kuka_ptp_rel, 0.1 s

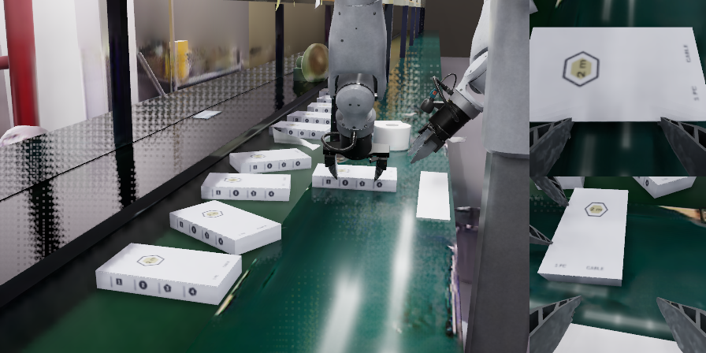R joints -54 2 -31 -129 62 -23 -40, 182 -282 60, 64 8 -77, 13 -99 0, 72. L joints 175 108 -116 -85 -111 -3 1, 302 -159 26, 5 -49 -87, -100 -8 -1, 83. Camera 154 1113 397, 26 -92 -28, -96 -27 0

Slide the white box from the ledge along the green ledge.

R: GRIP(72.4)
L: PTP_REL {A1 0.43, A2 0.25, A3 -0.22, A4 0.59, A5 -0.30, A6 0.04, A7 0.12}
